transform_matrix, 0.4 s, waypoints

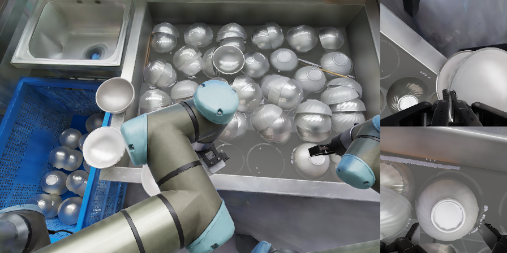R 439 -488 111, 0 0 -100, -18 98 0, 87. L 350 5 291, -17 22 -96, -59 76 28, 4. Camera 246 -47 901, 32 7 -94, 7 -100 -5
right matrix: -0.985 -0.175 0.002 0.439 -0.175 0.985 -0.001 -0.488 -0.002 -0.001 -1.000 0.111; gripper: 0.087
left matrix: -0.790 -0.589 -0.169 0.350 -0.613 0.759 0.219 0.005 -0.001 0.277 -0.961 0.291; gripper: 0.004

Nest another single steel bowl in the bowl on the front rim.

right matrix: -0.985 -0.173 0.002 0.438 -0.173 0.985 0.000 -0.489 -0.002 -0.001 -1.000 0.101; gripper: 0.088
left matrix: -0.790 -0.589 -0.169 0.350 -0.613 0.759 0.219 0.005 0.000 0.277 -0.961 0.287; gripper: 0.000
